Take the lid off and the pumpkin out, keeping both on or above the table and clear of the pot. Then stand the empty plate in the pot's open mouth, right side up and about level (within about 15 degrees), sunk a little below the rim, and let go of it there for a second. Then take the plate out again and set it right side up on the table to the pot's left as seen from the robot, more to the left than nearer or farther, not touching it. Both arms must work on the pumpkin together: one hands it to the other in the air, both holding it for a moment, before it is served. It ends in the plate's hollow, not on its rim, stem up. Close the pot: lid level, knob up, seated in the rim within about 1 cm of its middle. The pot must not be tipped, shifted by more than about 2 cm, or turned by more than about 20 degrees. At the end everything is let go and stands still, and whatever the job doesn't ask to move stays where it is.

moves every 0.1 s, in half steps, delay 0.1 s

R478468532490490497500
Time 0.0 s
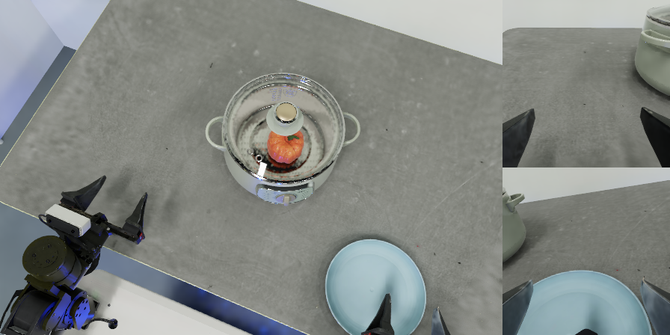C570 R569676251520523595595519476088 L438674305535523591594498465088

R457438561481480494500
R448400582485476489500
R451398585485478489500
R447416585479476489500
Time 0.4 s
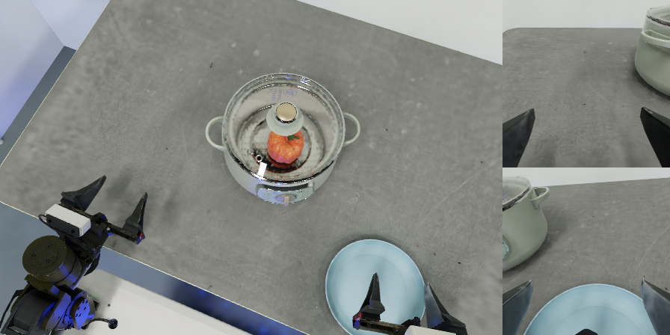C570 R560663264507536593598513488088 L438674305535523591594498465088

R442430584477476490500
R436450584477476490500
R433462588477478491500
R428476592477480491500
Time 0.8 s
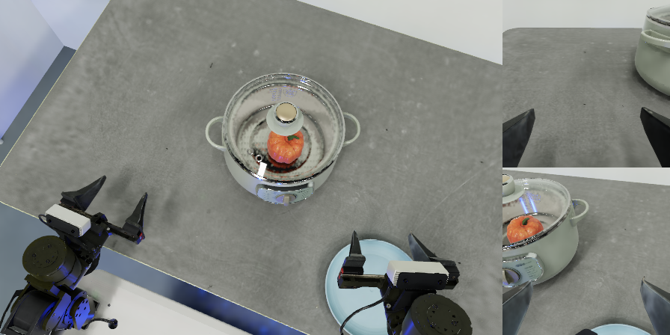C570 R548652281495550587600507502088 L438674305535523591594498465088

R425484595479480491500
R423490596480480493500
R424490597480480493500
R422490598480480493500
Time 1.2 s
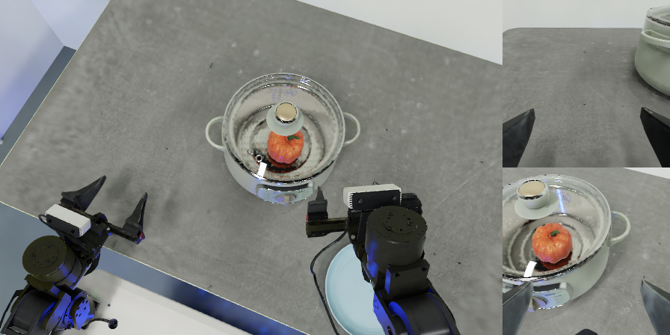C570 R534649300488561578599503513088 L438674305535523591594498465088

R420492594480480493500
R420496593477478491500
R420498593477478491500
R449506551483484494500
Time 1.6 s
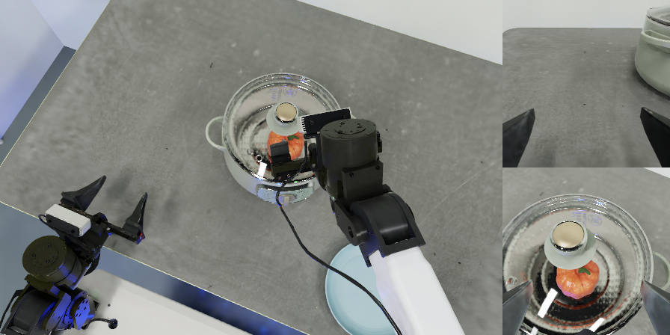C570 R519645320481570569597501525088 L438674305535523591594498465088

R480514510490492495500
R499508496
R497502503
R497500503
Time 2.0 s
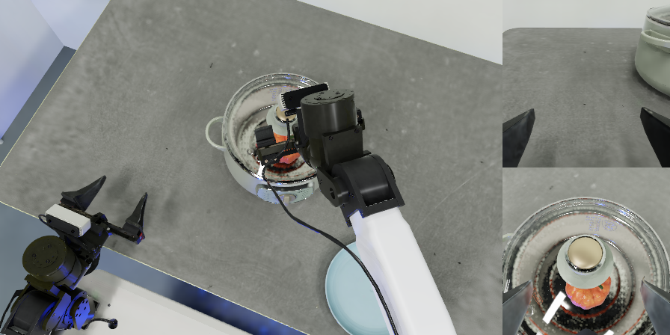C570 R517647321480573565596501528088 L438674305535523591594498465088

R497502503
R497502503
R499504503
hold
hold
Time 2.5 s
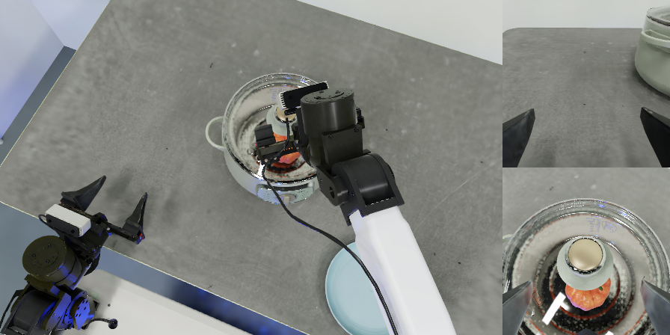C570 R517647322480573565596500528088 L438674305535523591594498465088

hold
R492518518
R486536537
R484542542501500502490
R488536537501500502490
R489524534503500503482
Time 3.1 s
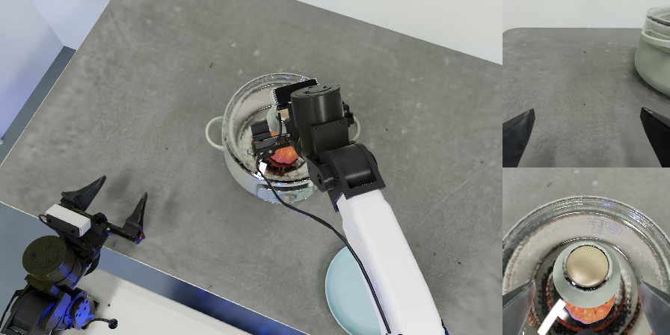C570 R515655328481574564596501528079 L438674305535523591594498465088

R491526533503500501487
R495516521503500501460
R499504509501502502460
R501494504503502501466
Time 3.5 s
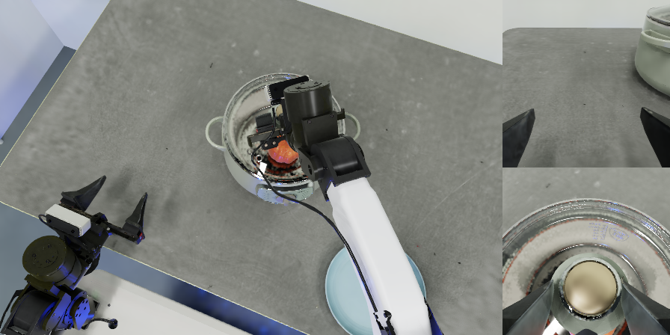C570 R514658332481574565596500528044 L438674305535523591594498465088

R496496501501500502476
R496496501501500502476
R498496501501500502476
R498496501
R498496501
R498496501
R496496501
R498496501
R498496501
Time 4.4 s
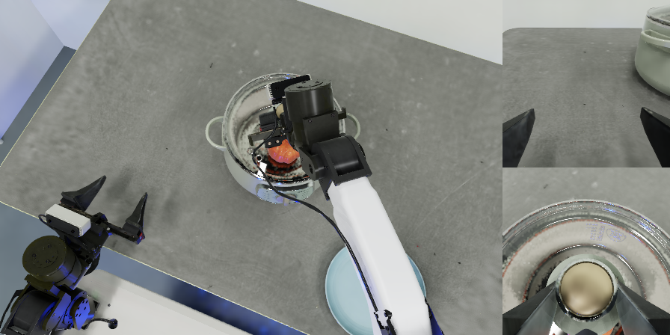C570 R514658332481574565596500528045 L438674305535523591594498465088

R498496501
R498496501
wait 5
R500470500
R500442500
R536440493503506501490
R576448491506516500490
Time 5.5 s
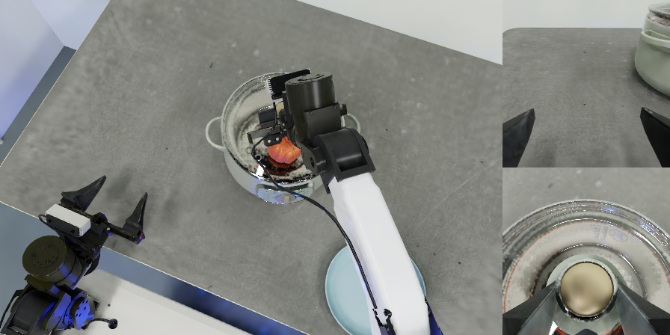C570 R513653330478575563595503530045 L438674305535523591594498465088

R620470482505528496490
R649478482507536495490
R654480482509536495490
R646476483511534496490
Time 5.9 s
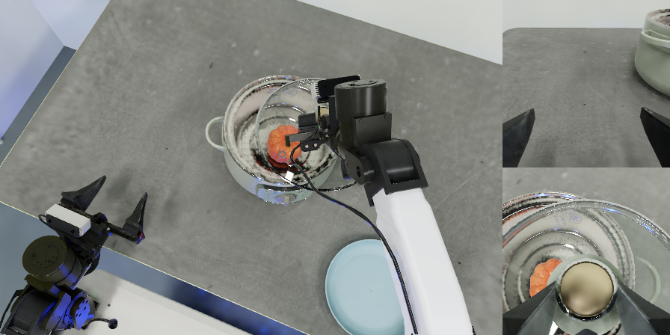C570 R537652324490577563599502513045 L438674305535523591594498465088

R641476483512532498490
R642478480511532496490
R644478479509534496490
R642480478509534495490
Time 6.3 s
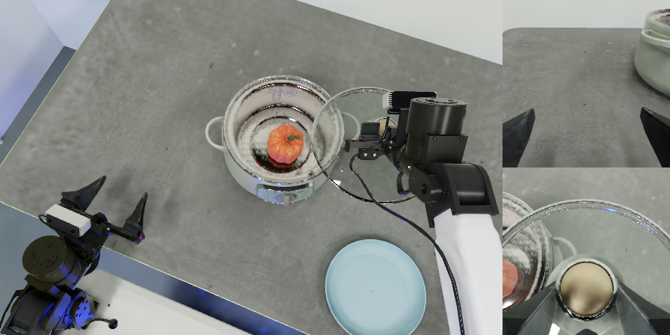C570 R562651319502576565600502494045 L438674305535523591594498465088

R630490481509532495490
R617502481509532495490
R598524486509526495490
R586536489509520495490
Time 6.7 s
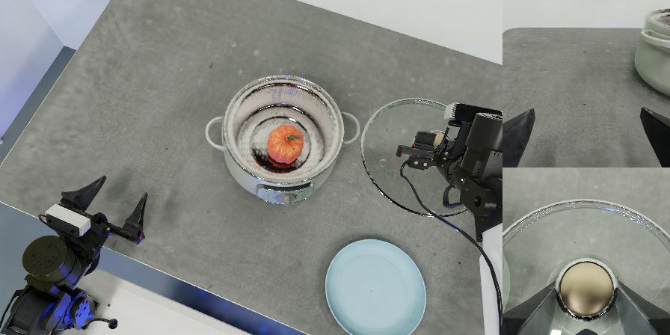C570 R582656314513576563597502477045 L438674305535523591594498465088

R561558496509512495490
R541574501509506495490
R523590509511502494490
R516598513511502494490
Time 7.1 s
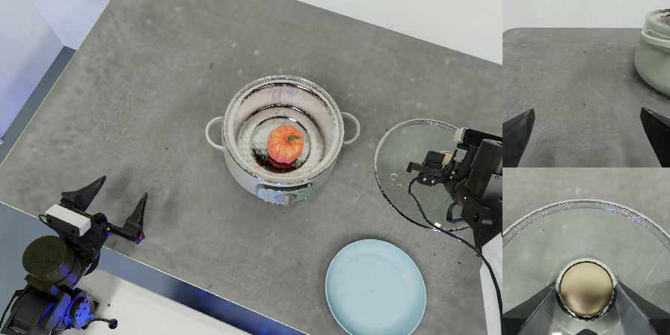C570 R589673311515577563596503473045 L438674305535523591594498465088

R516582513510502492490
R518558513510504492490
R518530514512504491490
R518518514510504492490
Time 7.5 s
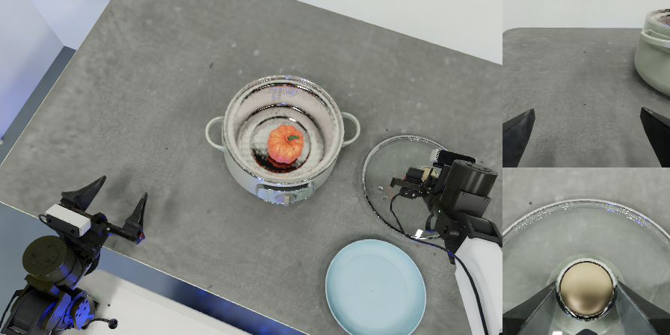C570 R589690311515576563596503474045 L438674305535523591594498465088

R517504511508504493490
R514498503504504494490
R513496499503504497531
R513496499503504497531
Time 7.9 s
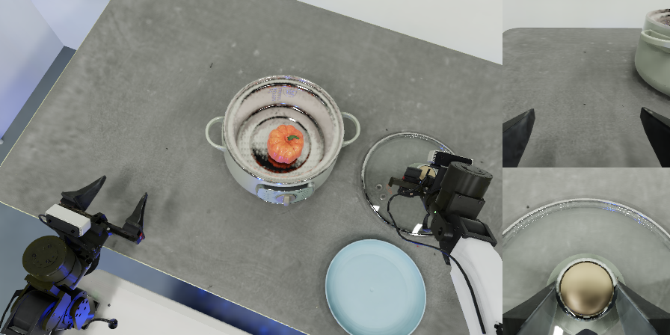C570 R589690313516574566597503474050 L438674305535523591594498465088

R514500497500504496524
R512510487494506496505
R508512488495504498500
R505512490
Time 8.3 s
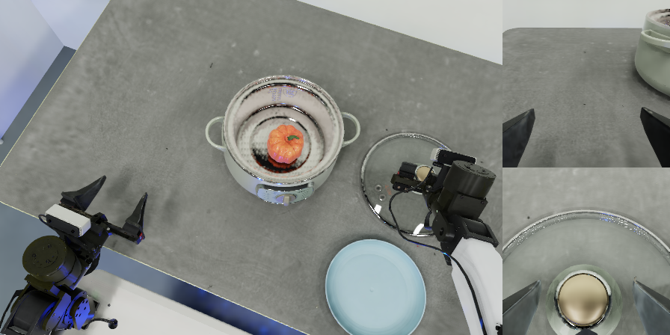C570 R590689314517572567596502473074 L438674305535523591594498465088

R502508493
R500504496
R501502497
hold
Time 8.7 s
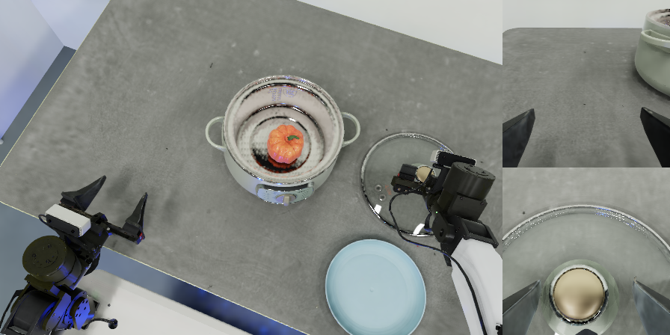C570 R591689313518573566596502472074 L438674305535523591594498465088

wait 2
R495474481
R488446464
R488436445498502505500 L538474511485510510500
R487448432493504511500 L577448522470520518500
R486476402485508527488 L596420538469522520500
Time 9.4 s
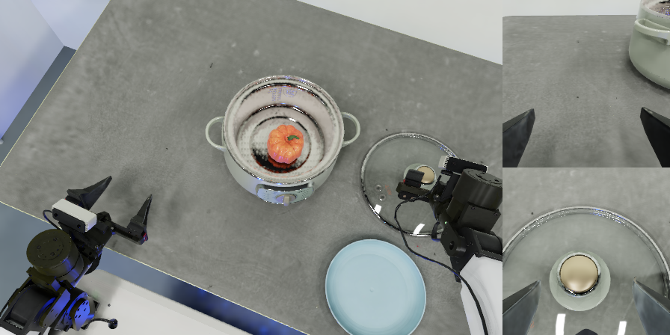C570 R589679304518574565596502471074 L445671306540537584590500457088

R484492384479510540489 L597424540469522520500
R481502372475512548485 L599452535464522522500
R477504372476512550490 L602470532464522522500
R475504373476512550486 L608490532465520522500
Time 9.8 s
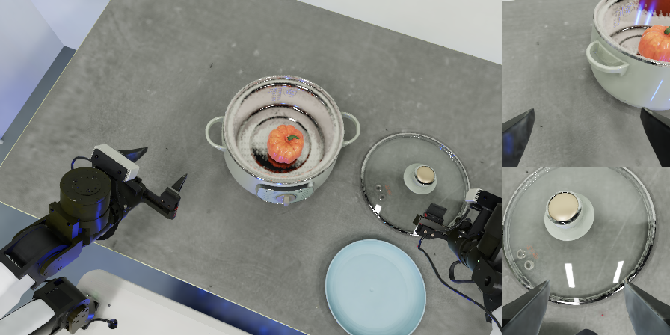C570 R587677281502584554590522462055 L465660313545559567583501444088

R475506373478510549491 L613498532467520521500
R475514379480508544491 L615506533467520521500
R476518387483506539495 L617510532467520519500
R477524395485504534493 L617514532467520519500
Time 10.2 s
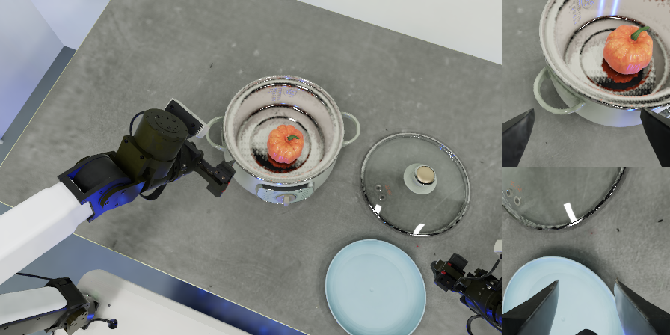C570 R584680258482588543577540450042 L488660320544577547574499433088

R479526399486504531495 L616516531467520521500
R479528399488504530493 L616518531465520522500
R479528401489504532500 L613520528465520522500
R482516441493500522500 L562522511476514516500
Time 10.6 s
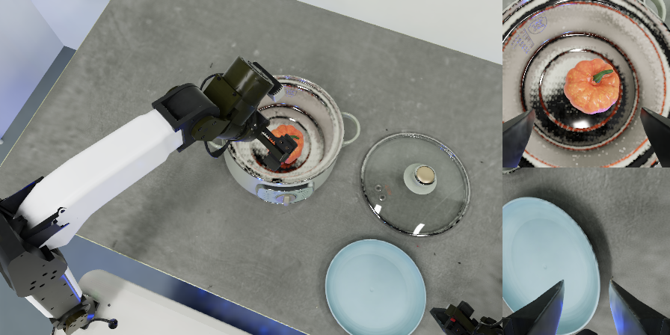C570 R582685238468588536565548441034 L513661328540588526566492426088

R486502480500496511500 L512522493487506511500
R492496501503496503500 L493506494496502506500
R494496502
R494496502 L501506502
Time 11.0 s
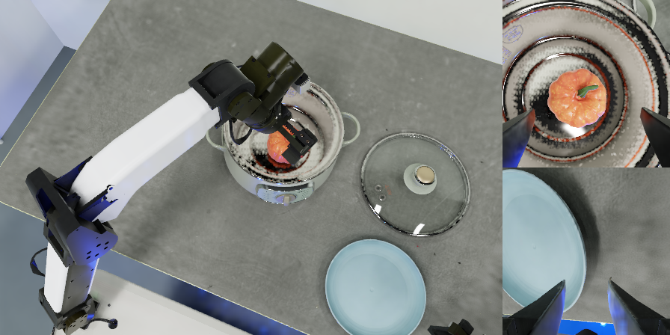C570 R581686235465587535564549442034 L514663327537591520565490424088

R494496502 L501508502
R496496501 L501508502
R496498501 L500506500
hold
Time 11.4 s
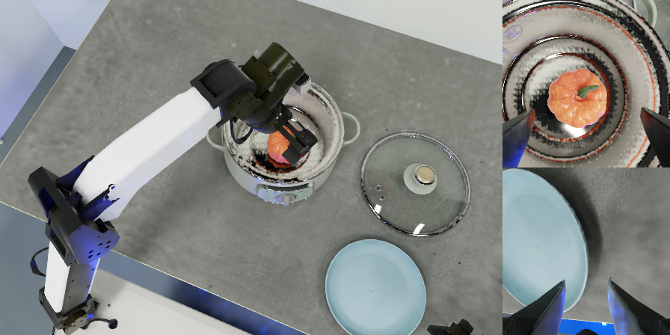C570 R580686236464586535564550442034 L515663327536591520564491424088

hold
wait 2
R495514504 L496530506494500507500
R488530509 L492560512487502516500
R487538511 L492572512487502516500
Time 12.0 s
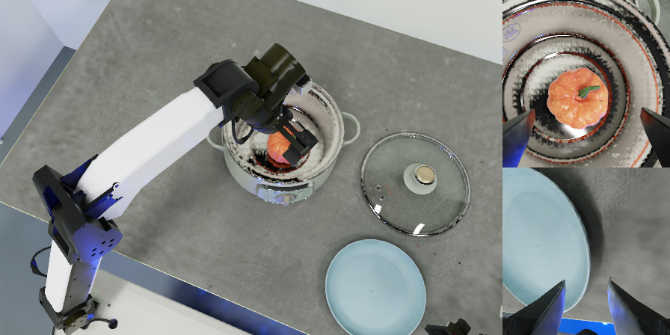C570 R578688236463586535564551443034 L515669328533593517564491424088

R490536512 L494562507488502513500
R492530514 L506546504494502507500
R493528511 L510546505494500507500
R492528512502502499494 L512546504495500504500
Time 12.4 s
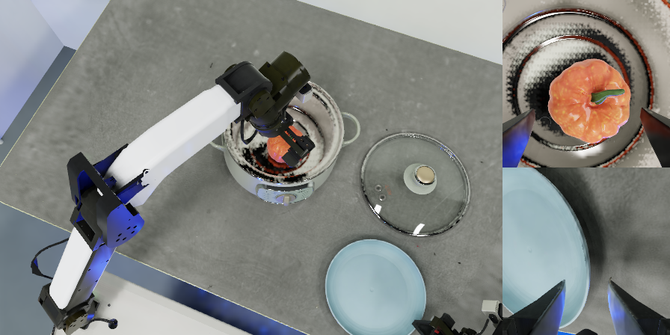C570 R576694238463586535564551443034 L514680329526596511564491424088

R492528512500502500494 L514546503496500506500
R497518508 L510528503
R501508504 L504512500
R501504502499502498471 L501498502500500500467
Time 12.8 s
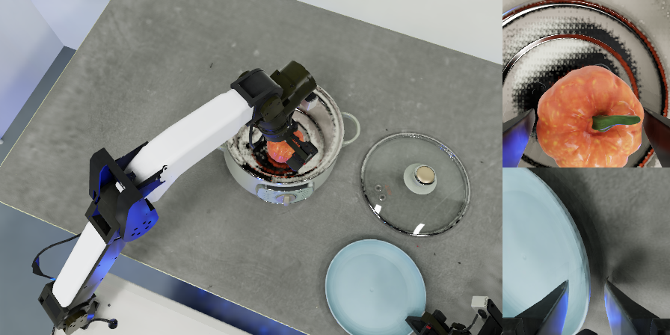C570 R575697239463586535564551443028 L516686329523597508564491424088

R500504500500502500471 L501496502500500500467
R502504499500500500485 L500498500500498500478
L497500499500498500479
L498500501500500500479
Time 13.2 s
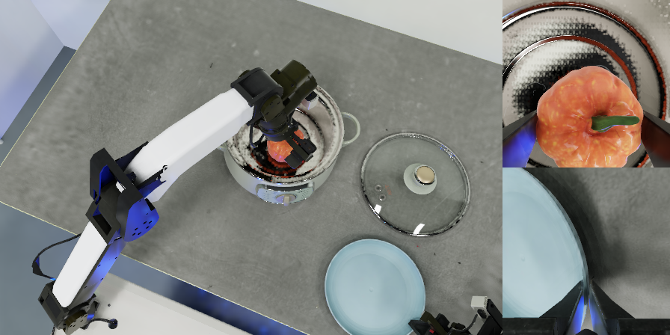C570 R575698239463586535564551442004 L516686329523597508564491424077

hold
hold
hold
hold
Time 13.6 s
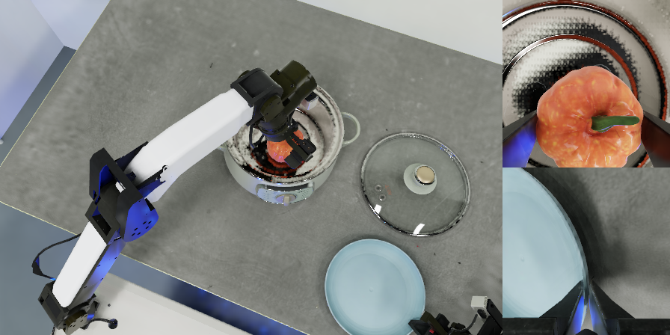C570 R575698239463586535564551443004 L516686329524597508564491424077

hold
L500476500501498497490
L501452502502498495490
R501476502 L501422502508498488490
R499452503 L500406500513498484490
R486418514500506500496 L500394500517496478490
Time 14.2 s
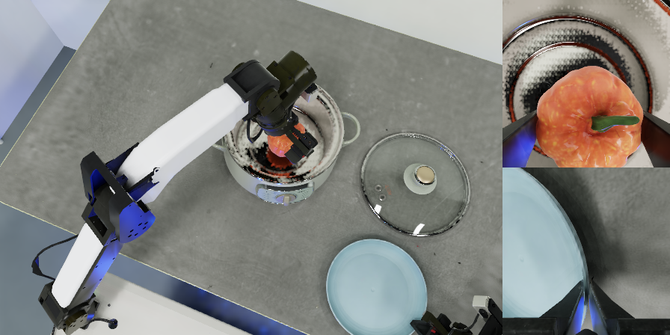C570 R576694240465587535566550443004 L516674330529595513564491424077

R473402519499510503496 L500396500519496478490
R468394523498512505496 L475418501513498482490
R468396523496514506496 L447438501508500488490
R466400524496514506496 L406470501499500498490
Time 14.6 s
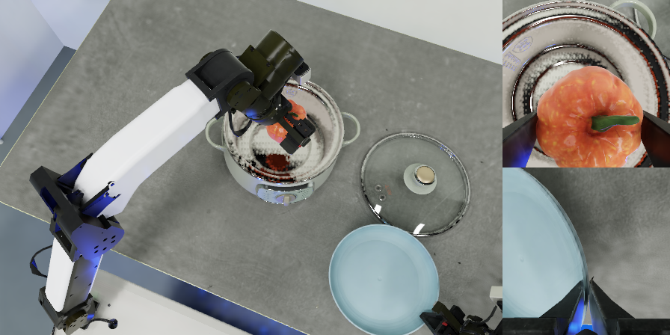C570 R572676245468587537563549440004 L511657329538590522565491425077

R467404525496514506496 L384488499497504503490
R462420534496514506496 L373498497494506507490
R456434542495516504496 L372498495494508507490
R448454554497518503496 L371498493494508507490
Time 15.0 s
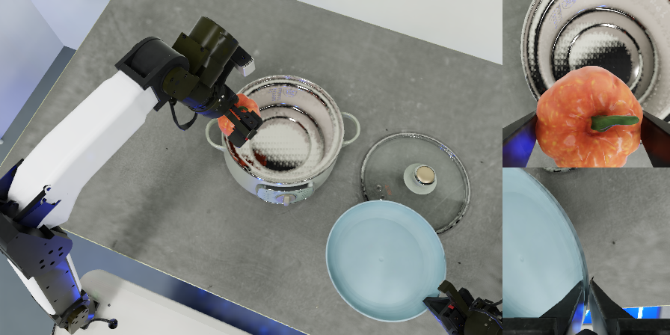C570 R566660252470588538559548435004 L486656330534592519566491426076

R443468564496520501496 L371498491494510507490
R439482577498522501496 L372502491494510507490
R438490585500522500496 L374506488493510505490
R437494588500522500496 L376510489494508502490
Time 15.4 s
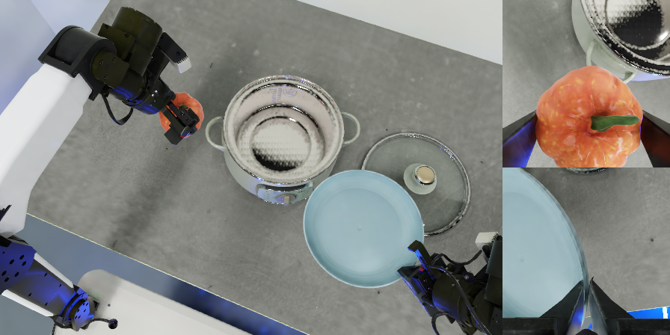C570 R554657265474589537554546429004 L460657330530594515565491425076

R436494591500522500496 L378510489496508501490
R436494591502522499496 L381510490498508501490
R438494590502522499496 L381512490498508501490
R437494588502522499496 L381512490496508501490
